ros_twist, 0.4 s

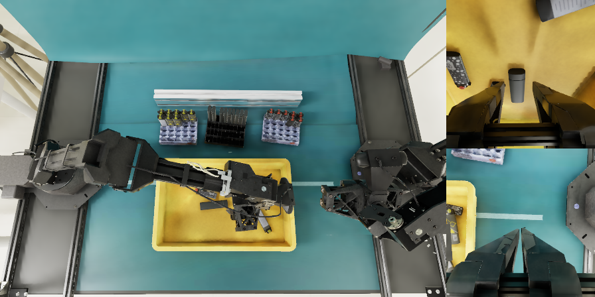R -54 -265 181, 53 2 -85, 3 -100 0, 1. L -87 -4 37, -4 36 -93, -99 -10 0, 31. Camera -158 24 806, 29 -1 -96, 0 -100 1

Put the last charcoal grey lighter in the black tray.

right_twist: {linear: {x: 0.000, y: 0.000, z: 0.000}, angular: {x: 0.00, y: 0.00, z: 0.00}}
right_gripper: {position: 0.002}
left_twist: {linear: {x: -0.001, y: 0.002, z: -0.030}, angular: {x: 0.00, y: 0.00, z: 0.00}}
left_gripper: {position: 0.032}
